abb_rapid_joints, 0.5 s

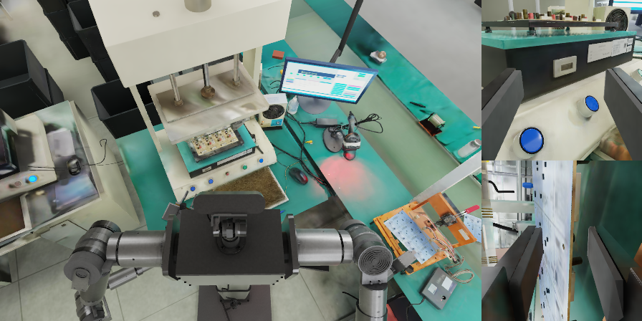R joints 43 -85 -53 -91 79 -22 47, 61 -801 92, 46 -84 -28, -23 20 -95, 23. L joints -56 -69 144 -108 -48 -43 60, 343 203 114, 93 -36 7, -36 -93 0, 40. Camera -172 -17 1401, 48 -2 -88, -1 -100 1
T_ROB_R: MoveAbsJ [42.8,-85.4,-53.2,-90.8,79.4,-21.9,46.5], vmax, fine, tool0;
T_ROB_R: g_MoveTo 23.0;
T_ROB_L: MoveAbsJ [-56.5,-69.4,143.6,-108.1,-48.2,-43.4,60.0], vmax, fine, tool0;
T_ROB_L: g_MoveTo 40.2;

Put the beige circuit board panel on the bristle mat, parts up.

T_ROB_R: MoveAbsJ [42.6,-82.0,-56.3,-88.0,73.4,-30.1,54.6], vmax, fine, tool0;
T_ROB_R: g_MoveTo 22.7;
T_ROB_L: g_MoveTo 40.0;
